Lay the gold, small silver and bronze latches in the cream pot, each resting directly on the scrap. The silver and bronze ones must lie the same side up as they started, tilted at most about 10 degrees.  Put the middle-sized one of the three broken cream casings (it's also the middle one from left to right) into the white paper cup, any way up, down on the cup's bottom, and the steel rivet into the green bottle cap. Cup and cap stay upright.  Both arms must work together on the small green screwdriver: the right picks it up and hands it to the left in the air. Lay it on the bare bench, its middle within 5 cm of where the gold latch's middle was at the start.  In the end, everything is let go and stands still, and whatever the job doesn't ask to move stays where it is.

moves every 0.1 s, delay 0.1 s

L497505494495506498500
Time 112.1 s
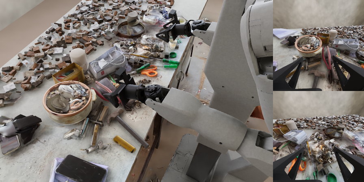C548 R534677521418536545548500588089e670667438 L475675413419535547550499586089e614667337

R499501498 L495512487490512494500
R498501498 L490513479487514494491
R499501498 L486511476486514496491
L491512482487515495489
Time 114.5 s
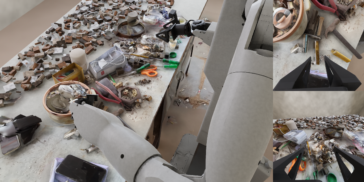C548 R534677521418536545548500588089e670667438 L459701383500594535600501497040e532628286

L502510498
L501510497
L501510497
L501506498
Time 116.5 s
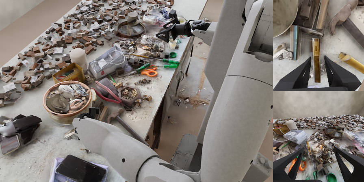C548 R534677521418536545548500588089e670667438 L458721382501594534600500497026e534637293

L499500500500500500475
L499500500500499500482
L499499500500499500482
L500500501500500500482
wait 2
L500486500
L500473500
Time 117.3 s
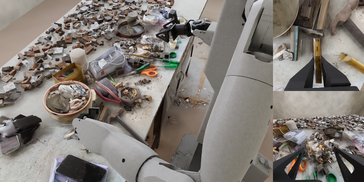C548 R534677521418536545548500588089e670667438 L458720383501594535600500497019e534637293

L499456501
L496448497
L495443496
L498444497
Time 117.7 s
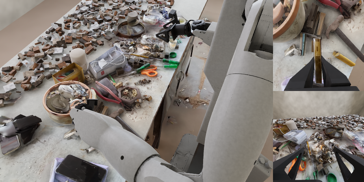C548 R534677521418536545548500588089e670667438 L458702384501593536600500498019e532630288

L501466497
L501489498
L502502498
L504503500
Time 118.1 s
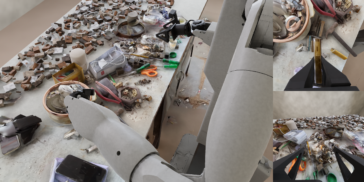C548 R534677521418536545548500588089e670667438 L457692383500594535600501497019e530625285

hold
hold
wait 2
L491496511500507500490
L482493522500514500490
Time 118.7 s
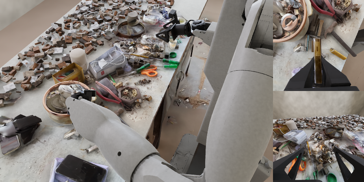C548 R534677521418536545548500588089e670667438 L459694383503594534600499496019e529625286

L477490523501513501490e475507523
L472486527502513502490e474509527
L476487523501510502490e479507523
L477488524501510502490e479508525
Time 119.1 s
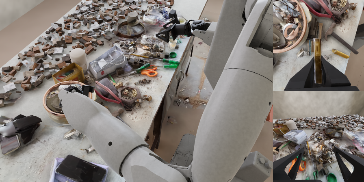C548 R534677521418536545548500588089e670667438 L453692389507594533598499482019e523627292

L484491519501508501490
L486493516502506501490
L485495518501510500490
L488498515500509500490
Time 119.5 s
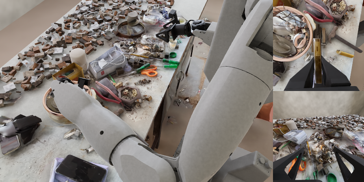C548 R534677521418536545548500588089e670667438 L448690395511594533596499471019e517629299

L481494523501511501490
L487493519502508501490
L489494512501504501490
L488496517501508500490
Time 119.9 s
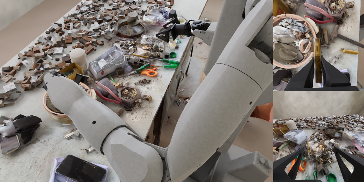C548 R534677521418536545548500588089e670667438 L443689402514594532591501459019e510632309

L481499523500515500490
L479496524501511501490
L481490532503511501490
L479494530501515500490
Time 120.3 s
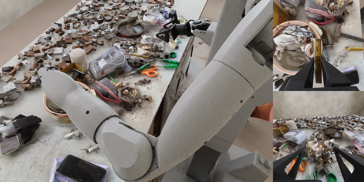C548 R534677521418536545548500588089e670667438 L438689410520594529583500444019e505633319

L480498520500511501490
L480494528502511501490e479492533
L480494531502515500490e476488539
L479497522500512500490e479488533
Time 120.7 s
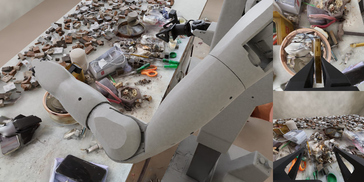C548 R534677521418536545548500588089e670667438 L431691416525594524572498430019e498632332

L474490528501513501490e479488541
L474489533502516501490
L481493527501511501490
L483495529501512500490
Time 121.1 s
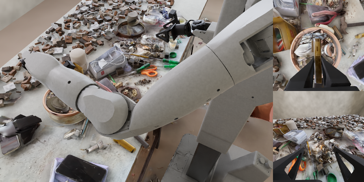C548 R534677521418536545548500588089e670667438 L423689424528594520559500420019e491628345

L482498530501516500490
L484501518500510500490e487483535
L491505520501506500490e491486527
L490514516501504500490
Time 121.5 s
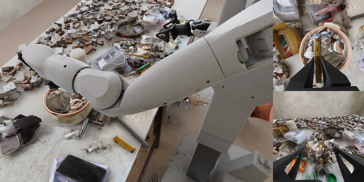C548 R534677521418536545548500588089e670667438 L418690433532594516545500411019e487624360

L490518504
L498517503
L502509503501501500517
L502504502500501500517
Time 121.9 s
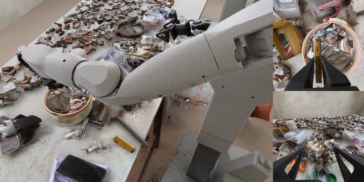C548 R534677521418536545548500588089e670667438 L415696434531594515544500410019e487623367

L501501501500501500516
hold
hold
hold
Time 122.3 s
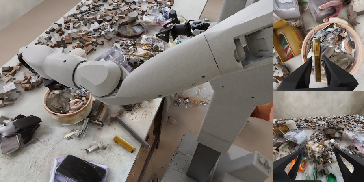C548 R534677521418536545548500588089e670667438 L415696434532594515543500410035e487623367

hold
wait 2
L500488499
L499475499
L499466501e491485482
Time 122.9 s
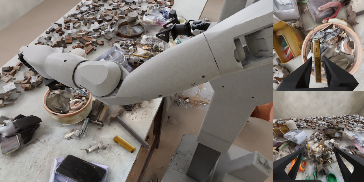C548 R534677521418536545548500588089e670667438 L417694436532594514541499409035e486622366

L495463497e490482480
L492474494
L494487496
L498497499
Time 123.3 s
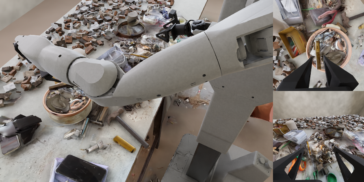C548 R534677521418536545548500588089e670667438 L414683435531594515542501409035e484618362

L501502499
L501502500
hold
hold
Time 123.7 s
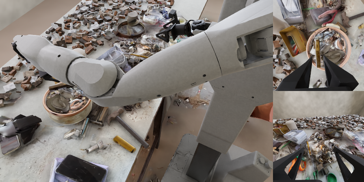C548 R534677521418536545548500588089e670667438 L415683435531594515542501409035e484618361

hold
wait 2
L512502490500504502500
L523504481500509504500
L530507471500512504500
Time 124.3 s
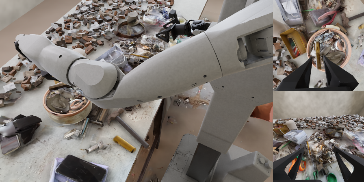C548 R534677521418536545548500588089e670667438 L421683436530594515536503407035e485618356

L526509462499511504505
L525508464499510504505e505492448
L527506470500511505500e505488453
L527502472500512505500
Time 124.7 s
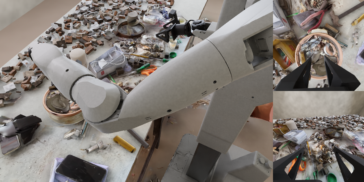C548 R534677521418536545548500588089e670667438 L433689423528596508522502402039e488619338

L523497474501512505500
L525502471500511505500
L528507470500511505505
L530510469499512504505
